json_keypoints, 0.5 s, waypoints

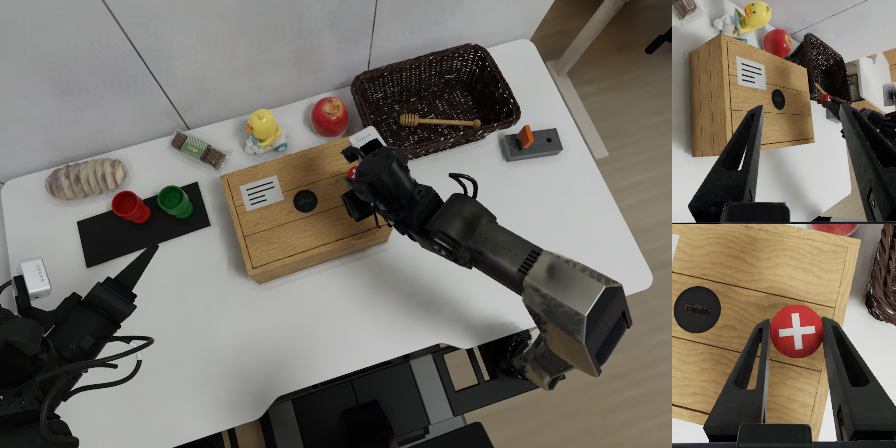R 385 -113 171, 69 18 -70, 24 -97 -2, 29. L 319 206 295, 69 -62 -38, -9 -59 80, 46. Camera 132 9 855, 26 -9 -96, -31 -95 0
{"right": {"points": [301.9, -134.5, 254.9, 379.3, -88.8, 171.8, 391.1, -136.6, 171.0]}, "left": {"points": [236.5, 279.9, 340.2, 316.5, 186.7, 321.0, 322.3, 225.4, 268.5]}}

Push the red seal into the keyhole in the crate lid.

{"right": {"points": [313.6, -75.4, 246.1, 391.4, -37.0, 162.6, 398.0, -56.3, 162.3]}, "left": {"points": [236.5, 279.9, 340.2, 316.5, 186.5, 321.2, 322.3, 225.5, 268.4]}}
